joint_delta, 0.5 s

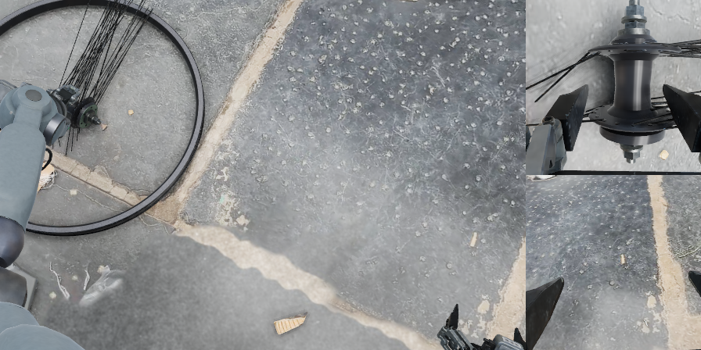R joints -92 68 22 116 21 -26 6, 420 -196 239, 81 16 -56, 16 -99 -4, 101. L joints 55 -50 -39 -44 -103 20 -35, 399 710 52, 35 28 -89, 93 -1 36, 62. Camera 124 53 1333, 27 17 -95, 52 -85 0

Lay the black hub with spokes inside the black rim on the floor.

L649514397249423486352518
